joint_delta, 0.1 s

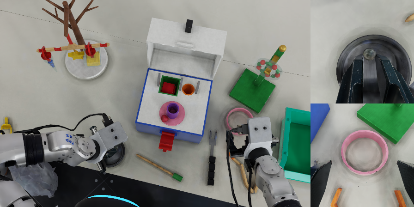R joints -44 -85 61 -3 86 9 -3, 331 -238 50, 72 22 -66, 29 -96 -1, 79. L joints -74 69 -83 -26 -90 43 22, 232 90 14, 27 -33 -90, -77 -63 0, 14. Camera 74 -52 946, 30 6 -95, 18 -98 0

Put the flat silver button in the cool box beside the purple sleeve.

R500500500500500500500501 L460526514471442542506486
